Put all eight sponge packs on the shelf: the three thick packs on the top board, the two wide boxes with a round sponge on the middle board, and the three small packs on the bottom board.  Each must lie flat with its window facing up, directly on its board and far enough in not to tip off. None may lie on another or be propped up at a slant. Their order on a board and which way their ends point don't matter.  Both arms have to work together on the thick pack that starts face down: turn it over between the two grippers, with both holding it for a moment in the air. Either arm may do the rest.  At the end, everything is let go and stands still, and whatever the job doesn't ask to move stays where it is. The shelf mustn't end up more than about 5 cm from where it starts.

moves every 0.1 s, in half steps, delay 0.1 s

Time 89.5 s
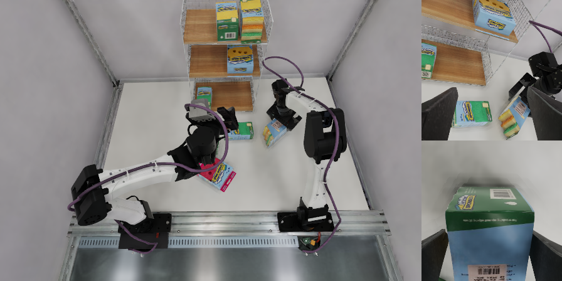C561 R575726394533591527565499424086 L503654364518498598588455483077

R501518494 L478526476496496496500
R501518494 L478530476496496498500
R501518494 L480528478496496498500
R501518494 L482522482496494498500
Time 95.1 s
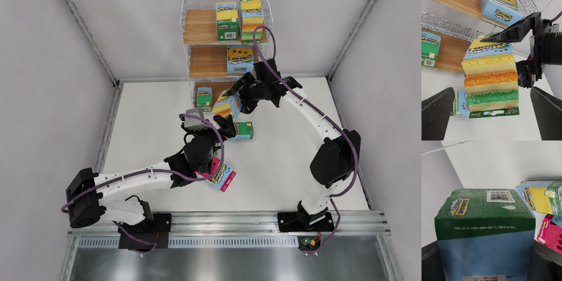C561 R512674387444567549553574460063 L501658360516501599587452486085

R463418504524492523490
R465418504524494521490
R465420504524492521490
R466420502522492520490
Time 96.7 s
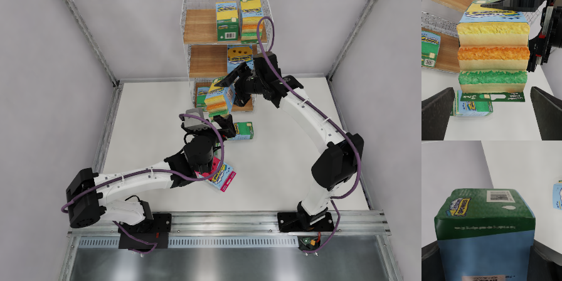C561 R506661388434552554544585472063 L500658360516501599587452486085

R502514502
R502514502
R502514502
R500514500
R500514500
R500514500
R500514502
R502512500 L502496520504502500500
R502512500 L502492538506504501500
R502512500 L503490551508504501500
R500512500 L504488543506506501500
R500512500 L513484532506508499500
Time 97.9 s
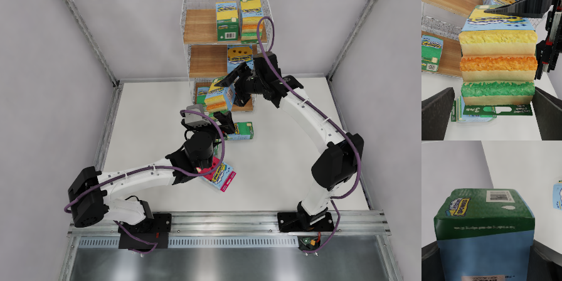C561 R506661388434552554545585472063 L500659365515500599588454487085

R500512500 L511486527504508498500
R500510500 L511488527504506496500
R500508500 L509492527502506496500
R502506500 L510492523502506496500
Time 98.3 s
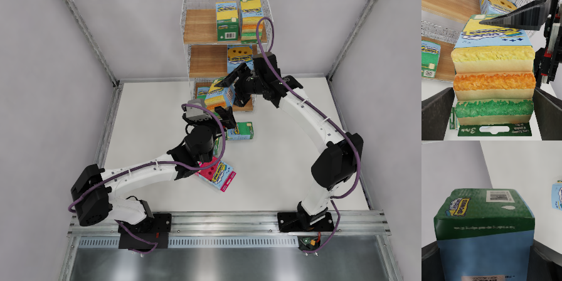C561 R506662388434553553545584471063 L501658369516499599588455486085

L510490523502506496500
L510490521502506496500
L508492519502504496500
L507494513502504496500
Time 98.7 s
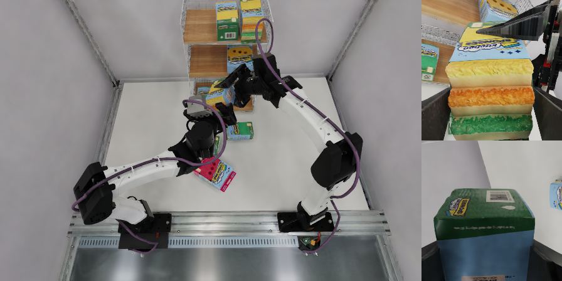C561 R506663388435554553545584470063 L502657372516499599588455485085

L505494509502504496500
L503492506502504496500
R500496500 L501492506502504496500
L501492506502504496500
L501492506502504496500
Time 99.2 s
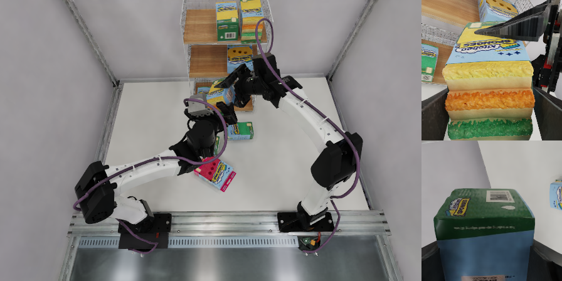C561 R506663388435554553545584470063 L502658372517499599588455485085

L502492504502504496500
L504492500
L504494498
L502496500
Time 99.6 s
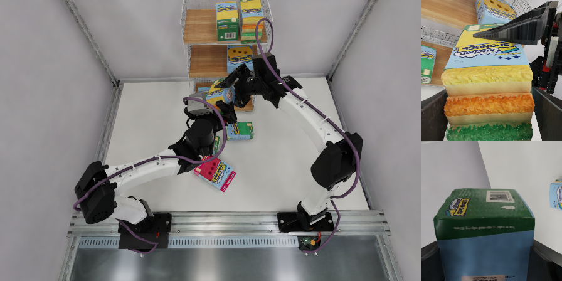C561 R506663388435554553545584470063 L503657373518498598587454483085

hold
hold
hold
hold
L498500500500498500460
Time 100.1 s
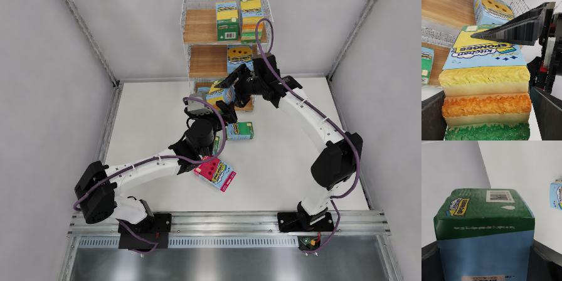C561 R506663388435554553545584470063 L503657373519498598587454482085

L498500500500498500460
L500498498500500498460
L500498500500500498460
L500498500500500498460
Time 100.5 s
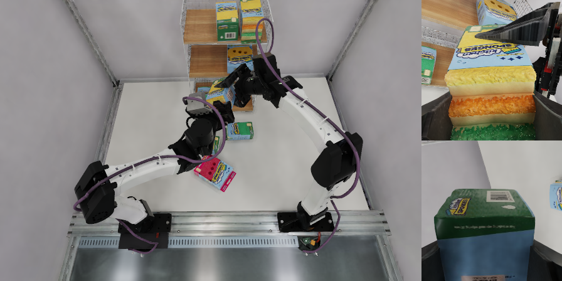C561 R506663388435554554545584470063 L502657373518498598587454484070

L500498500500500498460
hold
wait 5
R498498500500500500524
R498498500500500500524
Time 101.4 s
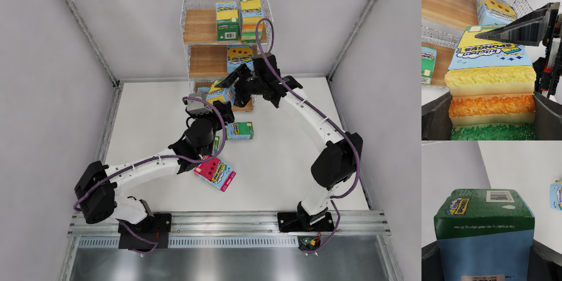C561 R506663388435554554545584470063 L502657373518498598587454484070

R500498500500500500522
hold
R504498502
R504498502
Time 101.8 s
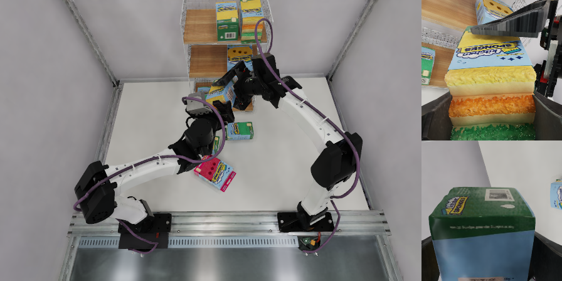C561 R505663387435554553545584470086 L502657373518498598587453483070

R504498502
R504498502
R504498502
R527482493
R550468481
R559458472
R572446463506496503500
R573446455508492501500
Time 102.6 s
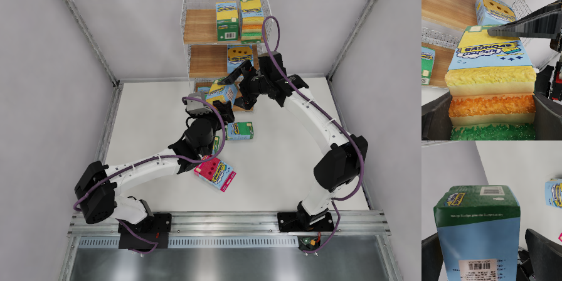C561 R513659386436554555545584469086 L502657373518498598587453483070

R561462458504488500500
R539500470510480497500 L489474507505496511490
R518532480519472494500 L476446516508490519490
R505546487521470494500 L474438517510488523490
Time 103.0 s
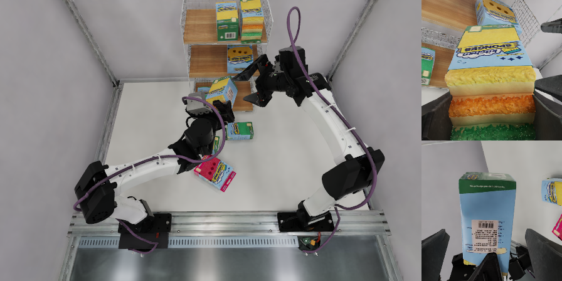C561 R522654383434551556546585476086 L502654374518497598588455483070

R503552494527468495500 L466430517511486529490
R502540502535466496500 L460436516510484537490
R502530504536470498500 L460446514508484535490
R502530502538468498500 L458436516510482535490
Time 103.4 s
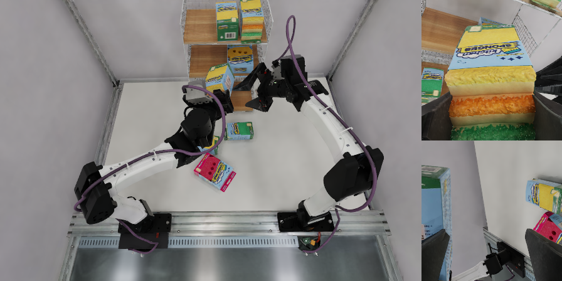C561 R524663382430550551552585490086 L499642376514491599592465484069

R502530502542466498500 L454434517510480537490
R502526500538470498500 L458444516508482535490
R502526500538468498500 L461446528508482535490
R500528500540468498500 L464452540506482537490
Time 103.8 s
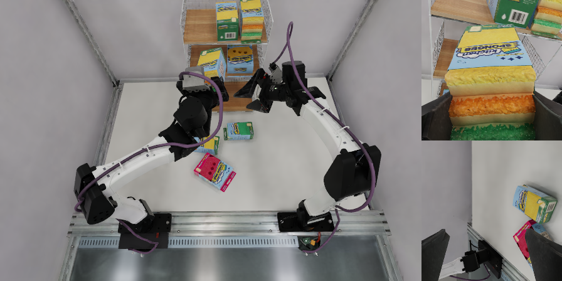C561 R525669383425544549554584508086 L494629379508486599597477489069

R502532500538468498500 L469458547506484537490
R504542502536468498500 L474458554506486537490
R504544502537466496500 L480460556506488539490
R502546504535468496500 L488462557504492537490
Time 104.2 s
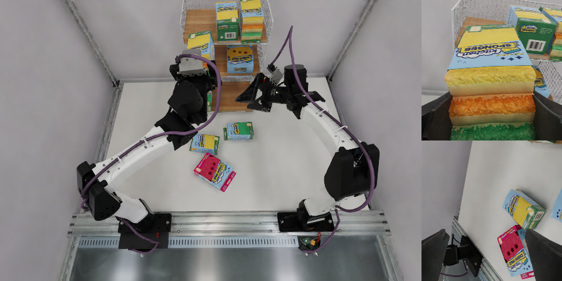C561 R526672384420538546554579529086 L488620387500481598599489498069

R502562504535464496500 L496480540501496528490
R504572502539462494500 L504500521498500522490
R508580503543458494500 L510512505496504516490
R508580501545456493500 L512514503497504512490
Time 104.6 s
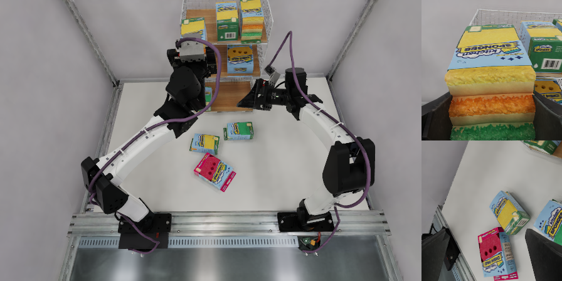C561 R527679386415534540551571549086 L485616392498480598600497502069

R508578501547454493500 L512512503497504510490
R506576499547454493500 L510510503497504508490
R507578495547452493500 L510510503497502508490
R509580493547452495500 L508508503
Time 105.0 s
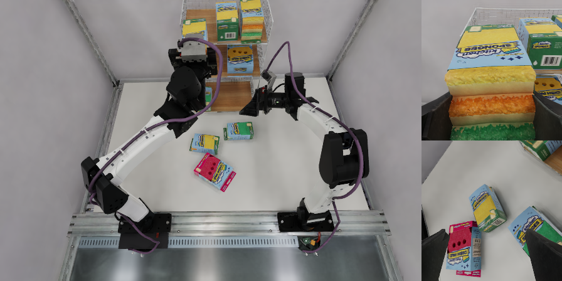C561 R529689388410531531543555571086 L486617392500480598600500500069

R509578491547452495500 L504504500
R511576491545454495500 L502500500
R509570491545454495500 L500496498
R509566491545454497500 L500494498
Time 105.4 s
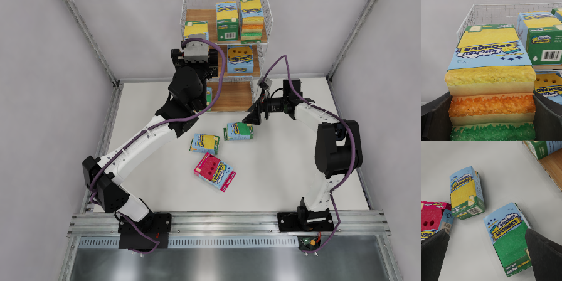C561 R531700390407531520531535588086 L487618392500482598600502500069

R507562489540456498500 L500496498
R508560483532460499500 L498496498
R506552481526464501500
R503536476514474503500
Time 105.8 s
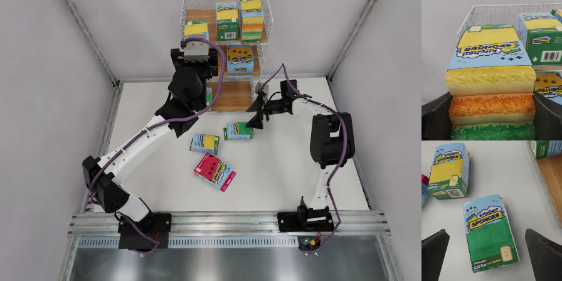C561 R533708392406533510515514598086 L487618392500481598600502500069

R501528476510478505500
R501524474505480507500
R500524480505482507500
R502528480503482508500
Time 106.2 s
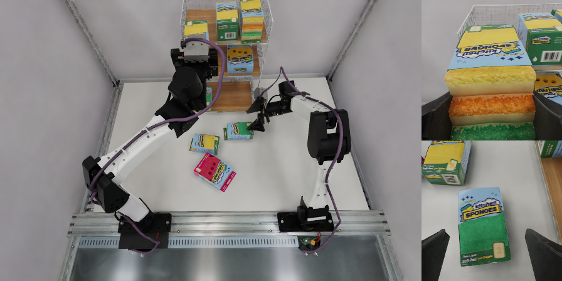C561 R533710392406535505507503600086 L487618392500481598600502500069

R502528478501484508500
R500526480499484508500
R498520480497488508500
R496512479493492509500
